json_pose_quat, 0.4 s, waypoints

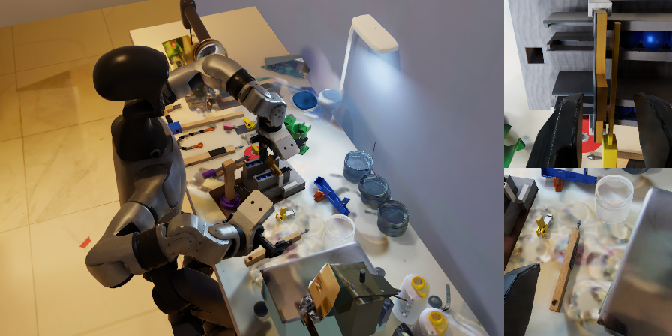R 171 -269 234, 72 34 -60, 41 -91 -2, 81. L 286 17 111, -2 -1 -100, -98 -19 3, 27. Camera -43 -771 1028, 22 63 -75, 94 -33 0
{"right": {"position": [0.171, -0.269, 0.234], "rotation": [0.103, -0.876, -0.181, -0.435], "gripper": 0.081}, "left": {"position": [0.286, 0.017, 0.111], "rotation": [0.011, 0.772, -0.635, -0.007], "gripper": 0.027}}

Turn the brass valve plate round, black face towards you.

{"left": {"position": [0.290, 0.016, 0.110], "rotation": [0.002, 0.773, -0.635, 0.004], "gripper": 0.000}}
